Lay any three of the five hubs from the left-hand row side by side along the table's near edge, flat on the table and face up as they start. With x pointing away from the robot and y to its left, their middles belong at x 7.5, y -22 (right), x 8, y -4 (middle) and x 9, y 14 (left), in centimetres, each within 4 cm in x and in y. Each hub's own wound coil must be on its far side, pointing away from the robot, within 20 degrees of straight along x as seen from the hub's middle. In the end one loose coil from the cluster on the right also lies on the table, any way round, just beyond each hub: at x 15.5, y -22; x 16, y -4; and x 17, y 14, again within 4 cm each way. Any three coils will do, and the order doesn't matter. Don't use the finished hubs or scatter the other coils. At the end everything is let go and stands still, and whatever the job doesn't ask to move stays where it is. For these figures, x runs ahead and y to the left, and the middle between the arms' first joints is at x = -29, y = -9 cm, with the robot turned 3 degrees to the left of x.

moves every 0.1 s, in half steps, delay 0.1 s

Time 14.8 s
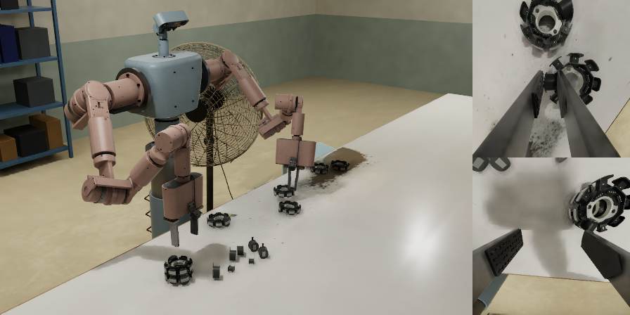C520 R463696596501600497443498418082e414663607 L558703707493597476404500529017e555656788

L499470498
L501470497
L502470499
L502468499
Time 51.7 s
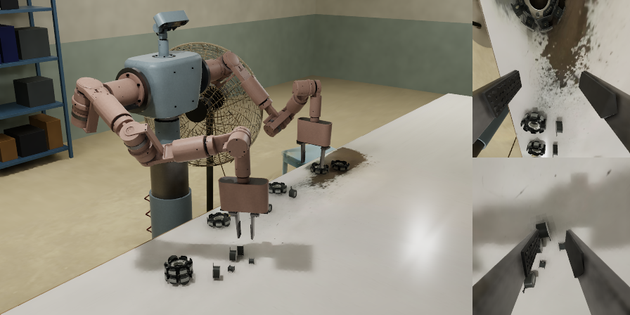C520 R508700604505600503597496477035e435629602 L585699761500600499579500439082e560659810

R429486394495484503500e446488454
R433486408498484504500e452488463
R440488425498488504500e459488470
R452488441498492504500e467490477
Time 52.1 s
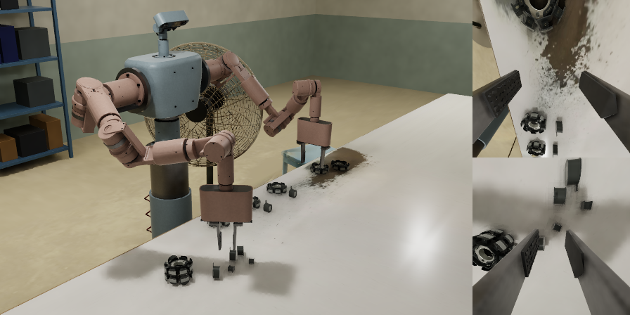C520 R494697583501600501600499491035e425626594 L585699761500600499579500439082e560659810

R463490457498492501500e474494484
R480494475e483496490
R490500490e495498496
hold
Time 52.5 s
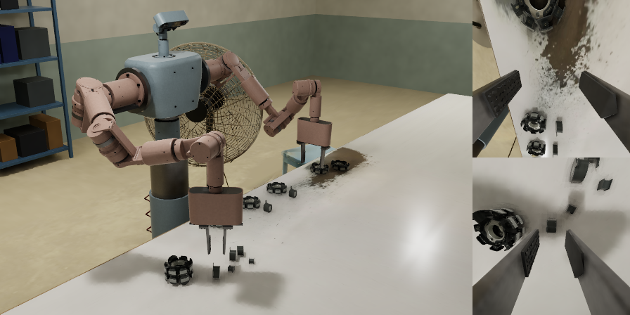C520 R488695575501600500600499495035e420625590 L585699761500600499579500439082e560659810

hold
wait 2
R500510500
R500522500
R500528500
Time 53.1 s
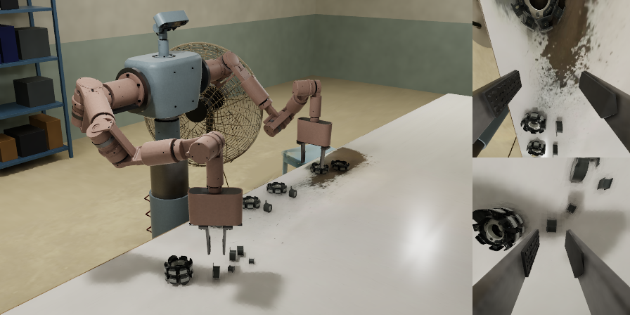C520 R488696575501600500600499495035e420625590 L585699761500600499579500439082e560659810

R500528500
R498528501
R498528501501500502500
R498528501
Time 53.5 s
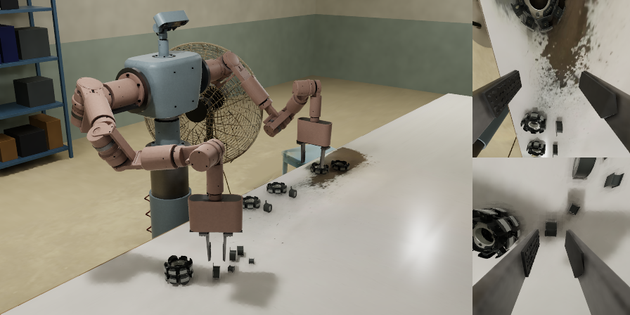C520 R488701575501600500600499495035e419628591 L585699761500600499579500439082e560659810

R500528500
R498528501
R498528501498502501500
R498528501
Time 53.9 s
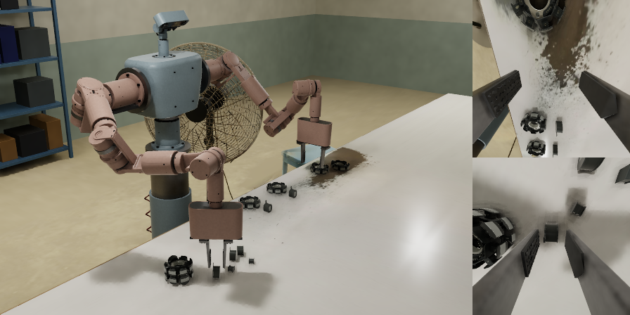C520 R488707575501600500600499495035e420630592 L585699761500600499579500439082e560659810

R500528500
R500520500
R498514501
R498508501500500500465
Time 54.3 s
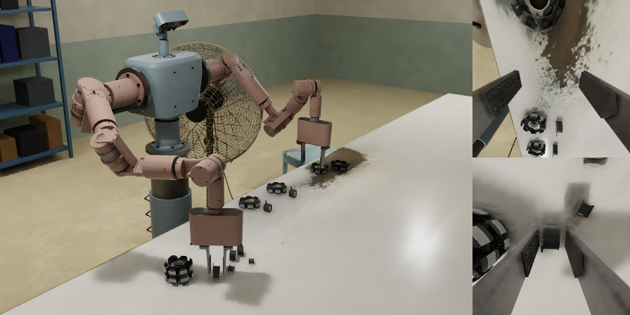C520 R488711575500600500600500494035e420632592 L585699761500600499579500439082e560659810

R500502500500500500465
R499500498500500500481
R500500500500500500481
R500500500500500500481
R500488500
R500476500
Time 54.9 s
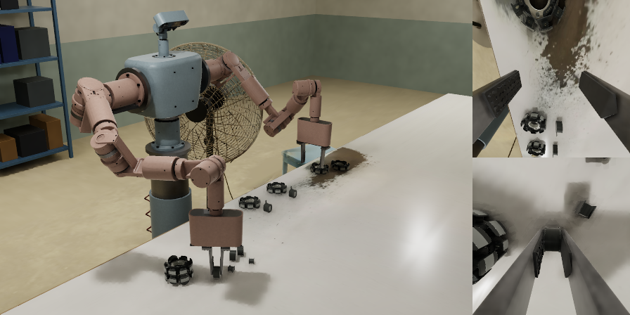C520 R487712575500600500600500494020e420632592 L585699761500600499579500439082e560659810

R500472500
R502470499
R502470499
R502470499
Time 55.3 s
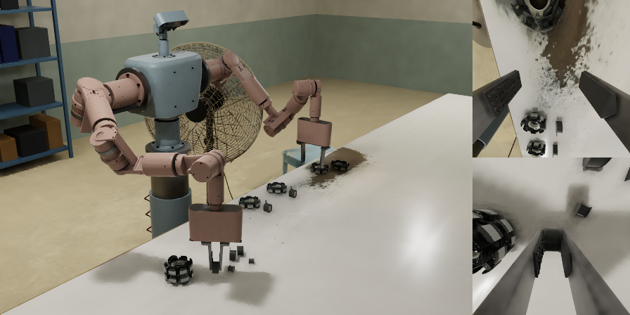C520 R487707575499600500600501495020e420631592 L585699761500600499579500439082e560659810

R500472500
R500472500
R500470500
R502470499
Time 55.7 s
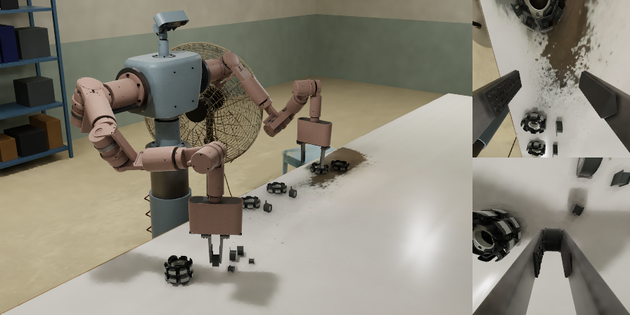C520 R487701575499600500600501494020e420628591 L585699761500600499579500439082e560659810

R502472499
R500470500
R500470500
R500470500
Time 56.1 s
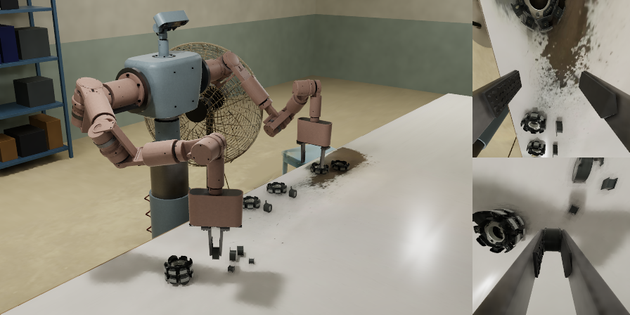C520 R487695575499600500600501494020e421625591 L585699761500600499579500439082e560659810

R500482500
R502494499
hold
hold
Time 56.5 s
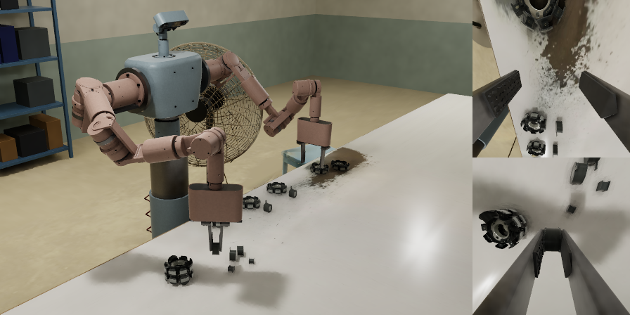C520 R487692575500600500600500494020e422624591 L585699761500600499579500439082e560659810

R516504530500496500490e513504508
R552516610501484502490e547516533
R583526710499468503490e584530566
R585526780500460500490e602538590
R558520798502458499490e599536604
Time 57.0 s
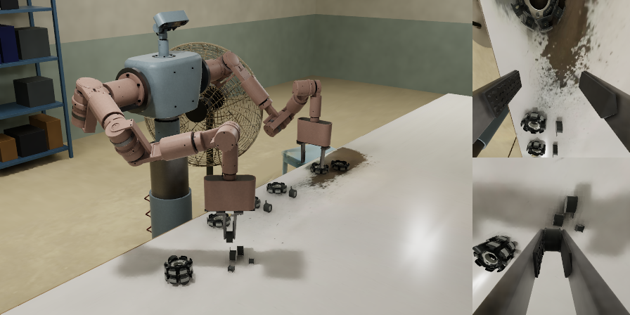C520 R499695604499600499600501507020e431627599 L585699761500600499579500439082e560659810

R527510766502460499490e581530599
R507502675502472499490e551518569
R501500575502488499490e521508530
R499502516
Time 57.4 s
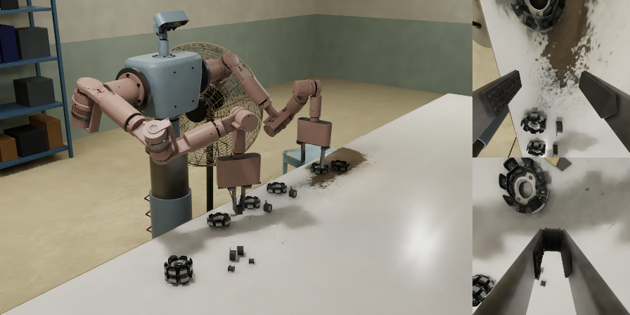C520 R505697649501600500596499529020e446632615 L585699761500600499579500439082e560659810

hold
hold
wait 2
R500510500
R500522500
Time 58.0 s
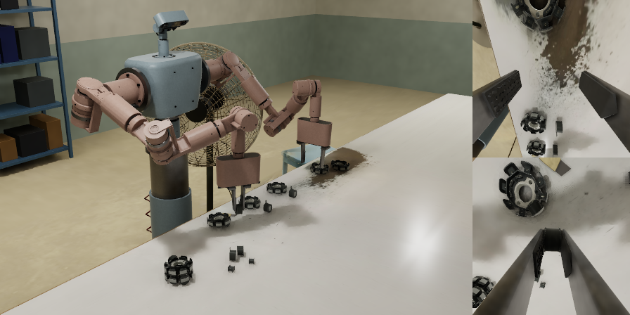C520 R505697650500600500596500529020e446633616 L585699761500600499579500439082e560659810

R500528500
R500528500
R500528500
R499528498
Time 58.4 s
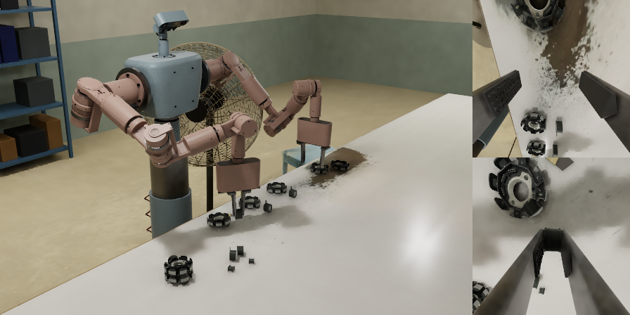C520 R505702650501600500596499529020e445635616 L585699761500600499579500439082e560659810

R499528498
R500528500
R500528500
R500528500
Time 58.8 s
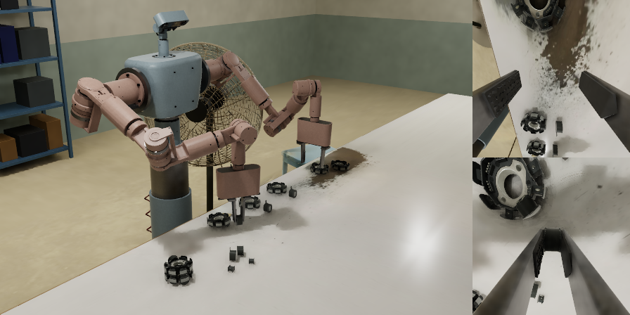C520 R505708650501600500596499529020e444638616 L585699761500600499579500439082e560659810

R498520501
R498510501
R500504500500498500516
R500500500500498500516
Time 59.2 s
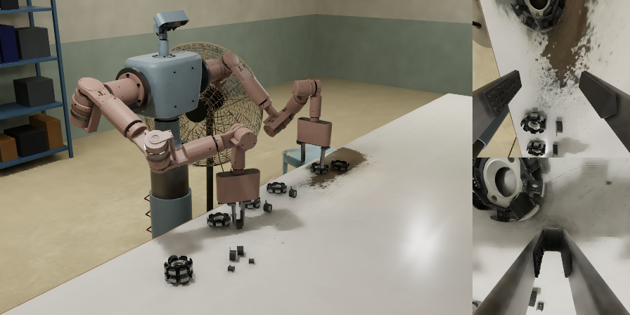C520 R505712650500600500596499529023e444640617 L585699761500600499579500439082e560659810

R500488500500500500508
R500478500
R500472500
R500470500
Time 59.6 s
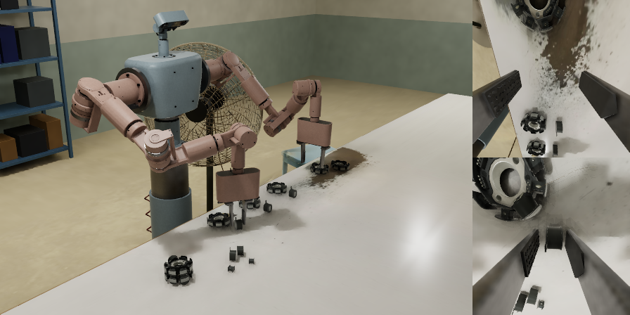C520 R504710649500600500595500530036e444639617 L585699761500600499579500439082e560659810

R500470500
R502472499
R502472499500500500540
R500470500500500500540
